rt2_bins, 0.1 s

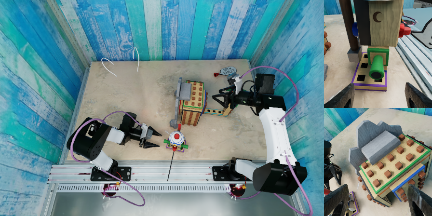R 290 -207 282, 48 74 -46, 70 -65 -31, 60. L 153 64 66, -20 -96 -21, -98 20 1, 56. Camera -152 25 943, 49 2 -87, 0 -100 -2

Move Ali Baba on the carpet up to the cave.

0 128 128 128 128 128 128 86 128 126 128 128 128 126 100
